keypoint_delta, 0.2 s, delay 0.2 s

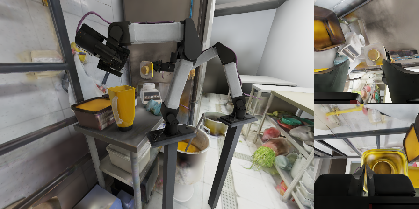R -61 16 776, -99 -13 1, -13 98 -16, 4. L -173 15 598, -22 11 97, 41 -89 20, 75. Camera 929, 0 36 93, 100 0 0

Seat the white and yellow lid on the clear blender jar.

R500500500499504499501496501 L491505569510512506608537500
